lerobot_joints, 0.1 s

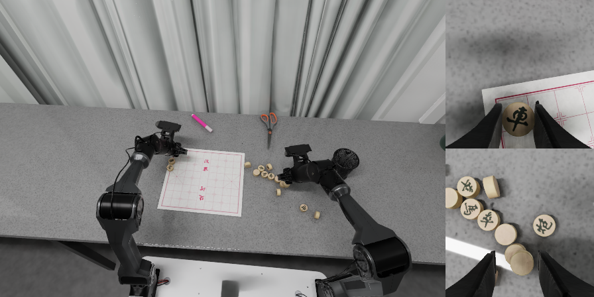R joints 18 88 -67 9 50 -5, 348 -172 70, 34 23 -91, 30 -95 -12, 36. L joints 1 104 -77 -22 39 26, 461 263 40, 49 -20 -85, -25 -96 8, 25. Camera -116 43 905, 56 3 -82, 6 -100 0
{"right_j1.pos": 17.7, "right_j2.pos": 88.3, "right_j3.pos": -67.2, "right_j4.pos": 9.1, "right_j5.pos": 49.8, "right_j6.pos": -5.5, "right_grip.pos": 36, "left_j1.pos": 0.9, "left_j2.pos": 103.6, "left_j3.pos": -77.3, "left_j4.pos": -22.1, "left_j5.pos": 38.6, "left_j6.pos": 26.4, "left_grip.pos": 25}

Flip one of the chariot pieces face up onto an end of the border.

{"right_j1.pos": 17.2, "right_j2.pos": 88.8, "right_j3.pos": -66.8, "right_j4.pos": 9.6, "right_j5.pos": 51.9, "right_j6.pos": -5.9, "right_grip.pos": 36, "left_j1.pos": 1.2, "left_j2.pos": 103.1, "left_j3.pos": -77.7, "left_j4.pos": -19.5, "left_j5.pos": 33.9, "left_j6.pos": 26.6, "left_grip.pos": 18}
